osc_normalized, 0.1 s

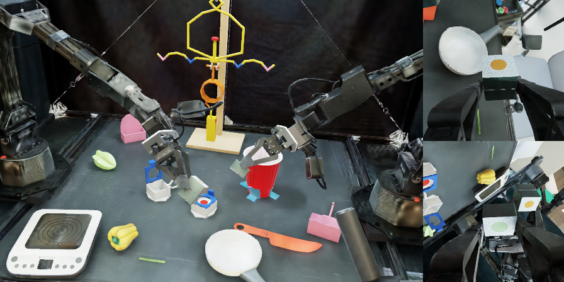R -84 -92 176, -41 75 -53, -83 -6 56, 36. L -170 12 167, -45 -66 -61, -84 8 53, 36. Camera -808 -98 618, 88 9 -47, 12 -99 4

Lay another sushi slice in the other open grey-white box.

[-0.002, 0.042, -0.013, -0.005, -0.019, -0.032, 1.00, -0.060, 0.062, 0.043, -0.028, -0.014, -0.049, 1.00]
